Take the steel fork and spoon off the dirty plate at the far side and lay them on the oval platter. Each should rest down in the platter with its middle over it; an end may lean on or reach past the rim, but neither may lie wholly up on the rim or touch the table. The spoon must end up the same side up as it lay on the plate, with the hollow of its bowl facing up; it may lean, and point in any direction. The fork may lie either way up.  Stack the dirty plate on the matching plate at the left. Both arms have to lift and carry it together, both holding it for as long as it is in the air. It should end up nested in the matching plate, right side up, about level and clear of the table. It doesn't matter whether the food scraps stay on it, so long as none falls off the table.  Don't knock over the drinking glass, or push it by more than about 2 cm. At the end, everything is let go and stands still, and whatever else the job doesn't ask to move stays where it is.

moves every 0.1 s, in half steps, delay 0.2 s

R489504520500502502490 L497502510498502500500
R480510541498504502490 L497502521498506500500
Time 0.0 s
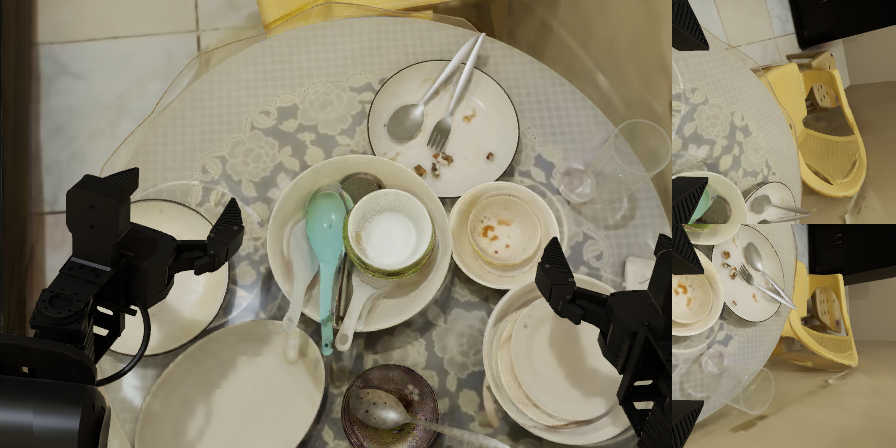C572 R568695311496559580600501504108e573687192 L457698327524558578595501470108e427692208

R466512557499504504469 L494502525498506502489
R463510564499504506473e490498560 L494502525498504502489
R467510553499502506481e503494546 L497500519498504500491
R473512554499504504470 L497502519498506500481e473492526
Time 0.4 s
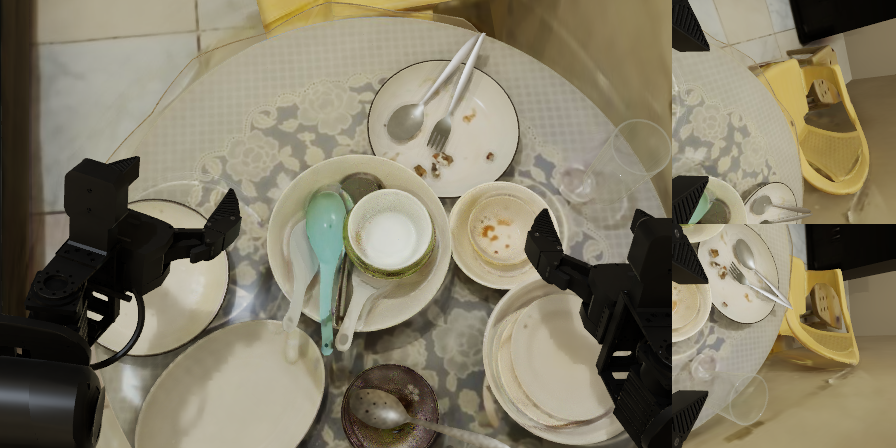C572 R563697321498560580600504500083e569687199 L456698331526560576594502466102e424691212

R470514561499506504475 L493504523498506500485e468488531
R460512560499504506481 L486502528498504502488
R464514560497506507474e497488551 L490502530496506503480
R464520562497508507479e501486550 L495502533496508503484
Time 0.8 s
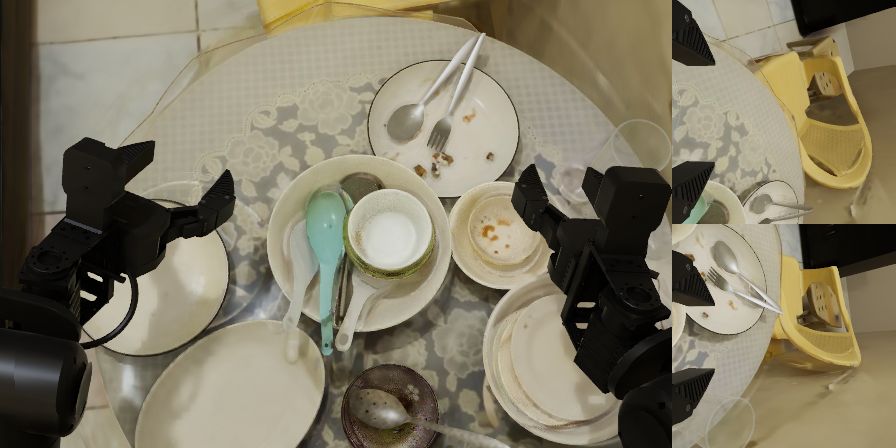C572 R558700332499561579600507496055e567686209 L456699335529561574593501462084e420689218

R472522559497506507485 L494502531498508502488
R468528555497508508494 L494502531498508500481
R468532557495512511500 L493504533496508501485
R465536552495512511500e488484542 L493502533496508503489
